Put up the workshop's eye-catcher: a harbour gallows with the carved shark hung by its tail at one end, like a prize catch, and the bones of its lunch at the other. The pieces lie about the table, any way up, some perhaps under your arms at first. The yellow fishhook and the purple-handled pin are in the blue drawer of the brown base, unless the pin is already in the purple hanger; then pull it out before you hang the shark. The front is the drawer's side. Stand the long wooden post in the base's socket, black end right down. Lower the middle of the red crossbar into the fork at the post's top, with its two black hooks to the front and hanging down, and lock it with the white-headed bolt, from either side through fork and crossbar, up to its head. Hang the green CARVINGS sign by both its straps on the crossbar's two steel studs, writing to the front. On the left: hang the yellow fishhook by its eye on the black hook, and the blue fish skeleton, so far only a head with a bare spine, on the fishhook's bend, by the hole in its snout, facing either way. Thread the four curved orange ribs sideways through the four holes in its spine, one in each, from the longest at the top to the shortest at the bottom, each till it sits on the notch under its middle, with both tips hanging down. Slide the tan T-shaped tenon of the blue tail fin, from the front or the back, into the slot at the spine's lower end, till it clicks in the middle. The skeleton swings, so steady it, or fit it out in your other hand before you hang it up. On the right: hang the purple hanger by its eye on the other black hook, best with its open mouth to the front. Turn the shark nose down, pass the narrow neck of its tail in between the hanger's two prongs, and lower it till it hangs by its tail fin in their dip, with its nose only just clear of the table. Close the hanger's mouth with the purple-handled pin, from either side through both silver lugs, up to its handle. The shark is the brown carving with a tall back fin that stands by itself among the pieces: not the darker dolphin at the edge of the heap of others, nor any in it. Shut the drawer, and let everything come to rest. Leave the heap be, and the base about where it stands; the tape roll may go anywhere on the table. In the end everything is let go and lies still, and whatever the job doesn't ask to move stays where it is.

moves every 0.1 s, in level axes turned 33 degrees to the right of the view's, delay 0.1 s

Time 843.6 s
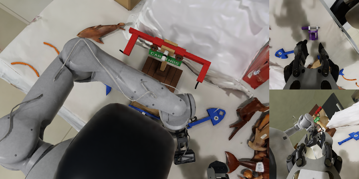C568 R562614266428475565533571562046e637561196 L531657266524593472425499433034e440583271

L505524491
L505522491e509503499
L504516493e509495502
L501510498
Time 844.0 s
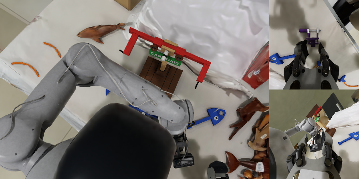C568 R562614266428475565533571562046e637561196 L533665262524593472427498432034e442587270

L501504500500499501465
L502501500500499500465
L501500499500500500479
L501500500500500500486
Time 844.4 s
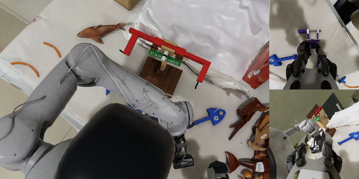C568 R562614266428475565533571562046e637561196 L533667262523593472427498431014e444586271

L501500500500500500486
L501500499500500500486
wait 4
R497503503489496501487 L500487501502502499490
R494506506479492501487 L499474503503503498490
R493505507476490501492 L498465513512510491490
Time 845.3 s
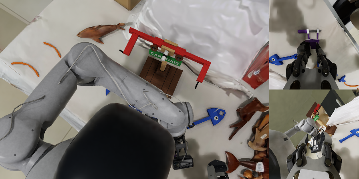C568 R561615267426482565529578555039e636559196 L533664262523594473426499433014e442584271

R493506508474489501500 L495464522521517486490e469477503
R491507509471488501500 L493464523525520484490e462478500
R490508508467486501500 L491466525527521484490
R488510509463484501500 L491467523526522483490
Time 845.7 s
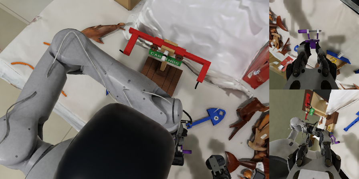C568 R558618271417504556521594525034e635552197 L532650271538592495415533458014e430576271

R487509510460483502500 L492467523525522483490
R487506511459483503500 L491468523525521484490e462467489
R487502512461483505500 L489470523525520485490e465465487
R489502514467486504500 L488476521522517488490
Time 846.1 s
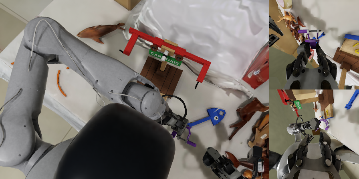C568 R554623274408527528520595476034e636554203 L530636281563577512422563504014e414569267

R489505515469488503500 L489481518518514490490
R490503513476491504500 L492483514515511492490
R491500514483494504500 L493485513513510493490
R493502511483494502500 L496492507507506496490
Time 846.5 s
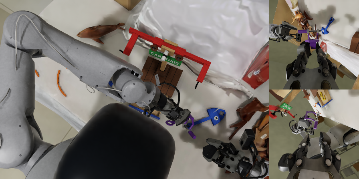C568 R551625278405530499525577441034e637577210 L527627287577562516437568537014e405563262

R493501510483493502500 L496500505
R495500508491496502500 L499500502
R497499505
hold
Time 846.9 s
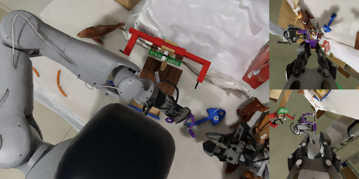C568 R549625280404526487528566430034e633590217 L527626288578560515440568541014e404563261

R501502500
R500502500
hold
hold
R501502500
R501502500
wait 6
R490502498
R480504497499500499500
R475504494
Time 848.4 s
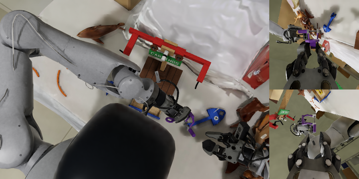C568 R547626281405528487528565430034e633591217 L527626289578560516439568541014e404563261

R476504494
R483504495
R488503496499500500500
R493501498499500500466
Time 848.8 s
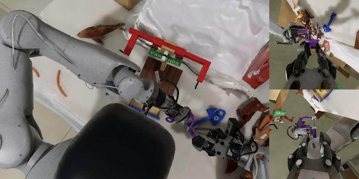C568 R539628279405528487529565430034e631594218 L527626289578560516439568541014e404563261

R497500498499499500466
R499500499500500500480
R499500500500500500489
R500500500500500500489
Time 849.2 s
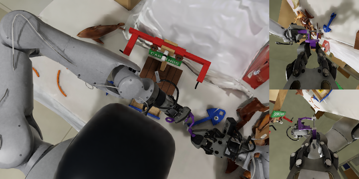C568 R538628279405528487529564429012e631594218 L527626289578560516439568541014e404563261

R500500499500500500489
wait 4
R503496497
R506492495
R510489494
R512487493
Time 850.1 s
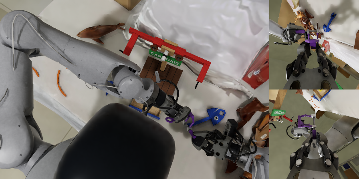C568 R539626278405528487529564429012e632591217 L527626289578560516439568541014e404563261

R513486492
R513486492
R511488493
R510489494
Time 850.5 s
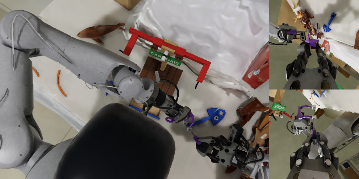C568 R544621275405528487529564429012e635584214 L527626289578560516439568541014e404563261

R508491494
R507493495
R504496497
R501498499
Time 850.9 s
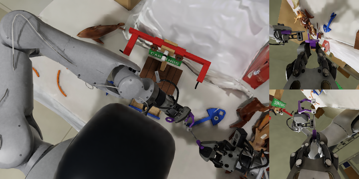C568 R547617273405528487529564429012e636579212 L527626289578560516439568541014e403563261

hold
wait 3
R501509499511493500490 L489494495
R502518498522487499490 L479488491
R501522500526485498490 L485492493
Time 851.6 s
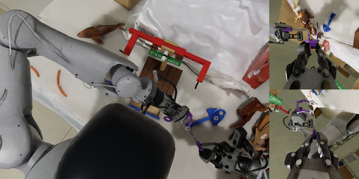C568 R548620271406531483535572439012e636580212 L524625288578560516439568541014e402562260

R501523499528484498490 L496498497
R501525498531482498490 L500501498
R502528498533480498490
R501528498534479497490
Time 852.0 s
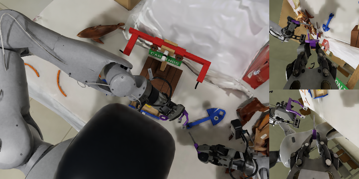C568 R549631270413544476548587487012e634586215 L521623287578560516439568541014e398561257

R501529498534480497490
R501528497534480498490
R502529495533479497490
R502530494533480496490
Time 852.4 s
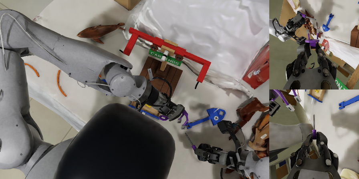C568 R550643270423560478546576547012e634588216 L521623287578560516439568541014e398561257

R501529495533480497490
R502530493532479497490e503496489
R503530493532479497490
R502532492532480497490
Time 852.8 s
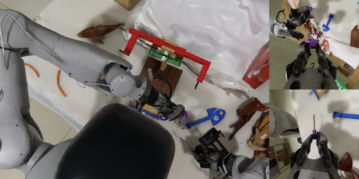C568 R551656270432572491527537589012e635586213 L521623287578560516439568541014e398561257

R502534491531481497490
R501530492520487498490
R500526493510493499490
R499518496503498500490
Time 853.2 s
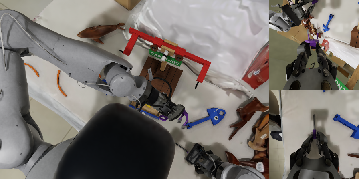C568 R552668268435576504507501600012e635585209 L521623287578560516439568541014e398561257

R500512499
R500506500
R500503500
hold
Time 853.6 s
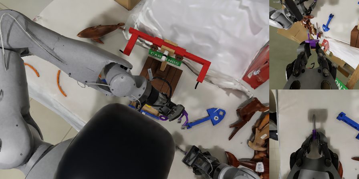C568 R552672267435576504506500600012e635587209 L521623287578560516439568541014e399561257

hold
R500501501500500500522 L499511496491493503490
R500501501500500500522 L497521491481486507490
R508492500500500500517 L507521492475483508490
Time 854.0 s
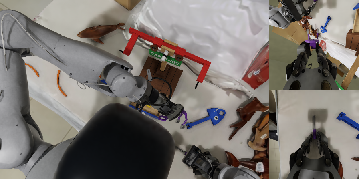C568 R552672267435576504506500600022e635586209 L520627286574565516434569529014e400562258

R516483500 L516517499473481509490
R513464500493505502500 L521508506479484507490
R505450499486511505500 L523502509484487505490
R494452507483515507500 L514500507492493502490
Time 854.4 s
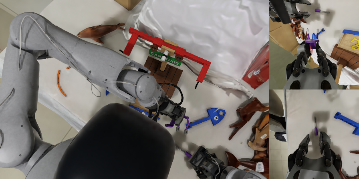C568 R555661267432573501512509599032e637579209 L526633286562578508423563488014e409566265

R486461512479518508500 L506499503
R478468518476520511500 Le503491502
R476473523475521512500 Le503488502
R478479523479518511500
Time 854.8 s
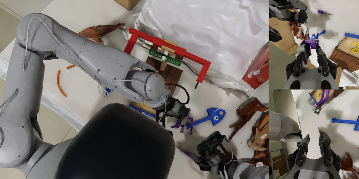C568 R548646271422563498534545582032e637578210 L528633286562578507424562482014e413565267

R481483520483515509500
R486487516486512507500
R488489513488510506500
R494494508494506503500 Le502493501
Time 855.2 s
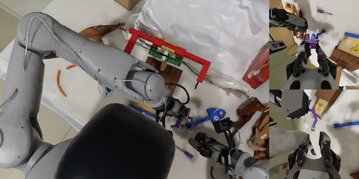C568 R541640278415553501543568559032e635587212 L528633287561579507423562482014e414564267

R498498502 Le502493501
hold
hold
hold
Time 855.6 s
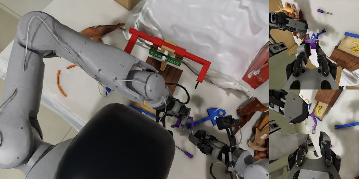C568 R540639279414551502544571556032e634589213 L528633287561579507423562482014e414562267

hold
R491505500
R482509500500502499500
R477509500
R478509499
R482507500
